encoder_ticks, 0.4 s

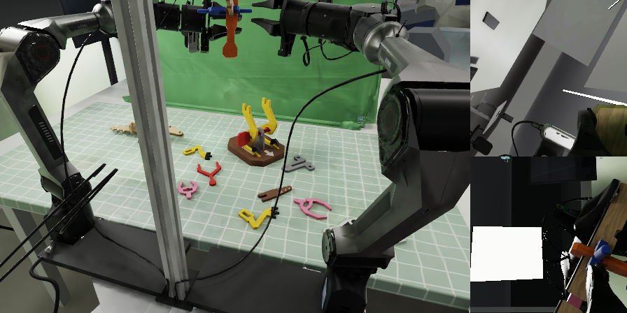R joints 14 66 -67 88 48 5, 266 -58 452, 44 90 2, 0 2 -100, 23. L joints -16 85 -83 -79 51 -39, 346 18 414, 40 -91 -13, 48 9 88, 24. Camera -390 -207 531, 81 25 -54, 29 -96 0
2205,2798,1289,3051,2593,2105,23,1861,3010,1101,1147,2633,1606,24

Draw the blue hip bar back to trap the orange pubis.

2206,2807,1281,3046,2589,2098,23,1861,3010,1101,1147,2633,1606,0
